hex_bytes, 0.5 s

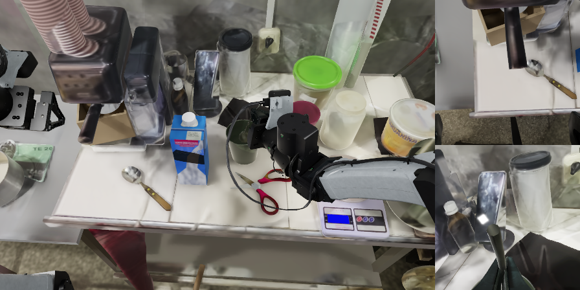R 71 539 512, -35 15 92, 93 19 32, 5. L -357 405 387, 4 87 49, 100 0 -10, 98. Camera 721, -3 79 61, 100 4 0

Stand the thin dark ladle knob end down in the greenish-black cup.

68785283A805812807FFF800800800800800800000
